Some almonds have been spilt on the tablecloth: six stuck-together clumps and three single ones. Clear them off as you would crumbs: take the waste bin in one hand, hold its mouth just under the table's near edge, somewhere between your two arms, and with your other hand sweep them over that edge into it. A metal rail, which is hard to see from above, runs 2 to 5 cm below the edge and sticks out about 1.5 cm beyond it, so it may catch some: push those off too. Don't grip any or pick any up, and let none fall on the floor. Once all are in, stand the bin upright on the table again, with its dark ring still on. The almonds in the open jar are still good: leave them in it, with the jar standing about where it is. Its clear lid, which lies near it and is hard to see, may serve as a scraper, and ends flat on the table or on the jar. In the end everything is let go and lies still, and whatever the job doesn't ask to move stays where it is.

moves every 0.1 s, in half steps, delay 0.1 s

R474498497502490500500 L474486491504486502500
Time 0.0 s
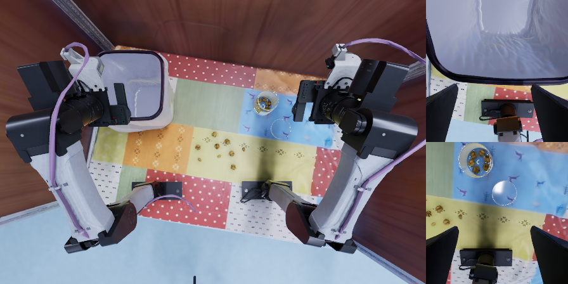C586 R567640285499587550600501499087 L429643283499590544600501500087

R448494496504478502500 L447474482510470502500
R406490492508462502500 L420458470516454503500
R375480486512450503500 L410440460522446505500
R357474483516442503500 L409424448526442509500
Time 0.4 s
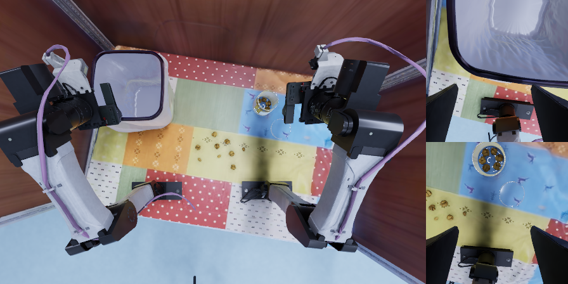C586 R554640284490586549599501517087 L418642280490589544598501519087

R353474483516440505500 L415416440531440513500
R351478485514440507500 L423418432531440513500
R351480485514440507500 L426420425529440513500
R357478487514440507500 L436424425527444513500
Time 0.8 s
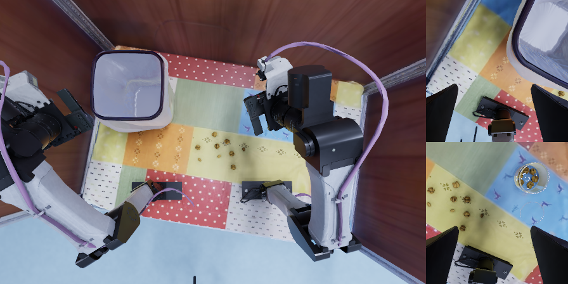C586 R532638282474583550588500547087 L405634272474584548589502546087

R361480488512438507500 L446430426525448515500
R370478494514436507500 L472446449519464511500
R374474494516434507500 L491460470514480509500
R369474492516436509500 L501470486510490508500
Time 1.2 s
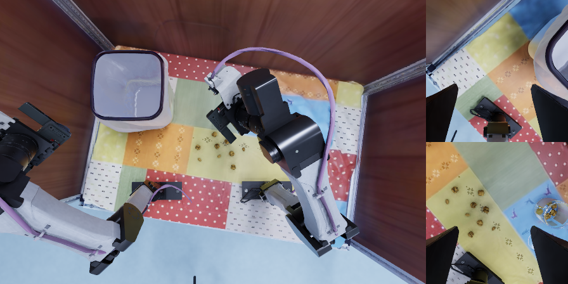C586 R507637280455580540565498576087 L396628263459579546575501566087

R361476492516438509500 L502474490510494506500
R345484491514442509500 L502474490508494508500
R335490492514444509500 L502474490508494508500
R334498494514440509500 L504476492508496506500
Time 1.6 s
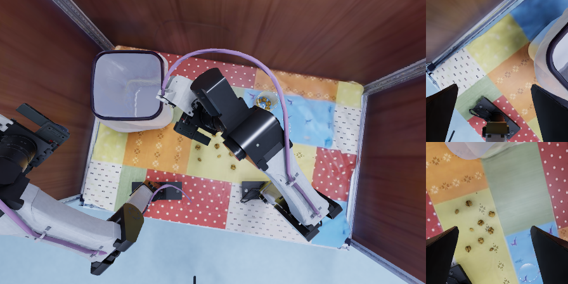C586 R483637279443577528538494592087 L396627262457578546574501567087

R338502496514438507500 L502482494506498504500
R362508498512446509500 L500492498
R384516495510454508500
R410524496506470508500
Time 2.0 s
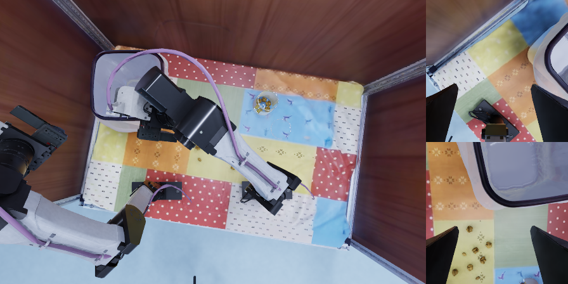C586 R459642280436575515512490599087 L396624261455575548573501568087

R422530498506482508500
R448518496502490508500
R476514491498494502500
R490512494
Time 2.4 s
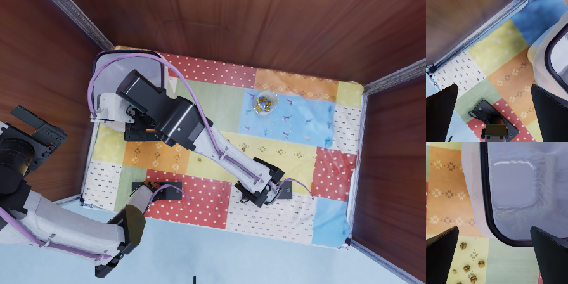C586 R451645280433573513506487599087 L396624261455575548573501568087

R490510496
R490510496
R490506496
R490506496
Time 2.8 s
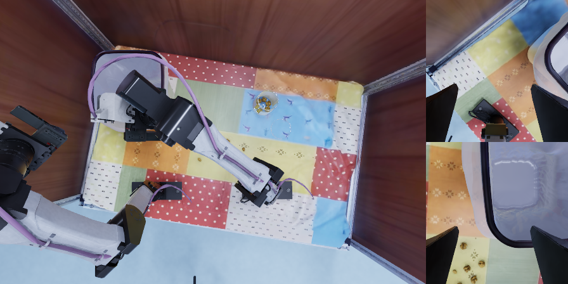C586 R451645280433573513506488599087 L396624261455575548573501568087

R492506496
R494502496
R498498496
R500496498
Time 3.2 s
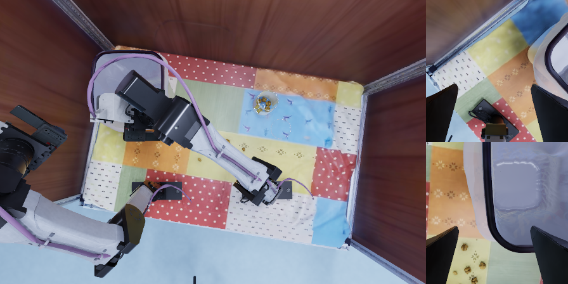C586 R450646279433573511505489599087 L396624262455576548573501568087

hold
hold
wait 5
R486514501500500500489
R468530502500500500490
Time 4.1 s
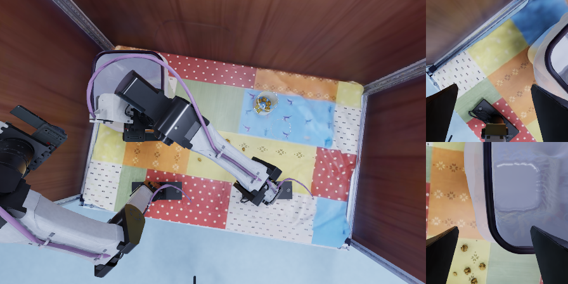C586 R449646279432573511504489599083 L396624262455576548573501568087

R450550502500500500486
R440568505500502498491
R446576509496504494491
R458574510496506492500
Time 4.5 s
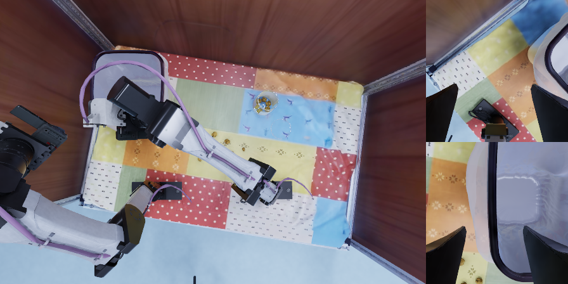C586 R440653279430571510501487599067 L396624262455576548573501568087

R467560514498508494500
R473548515500508496500
R483534513500508496483
R490528510498508494483
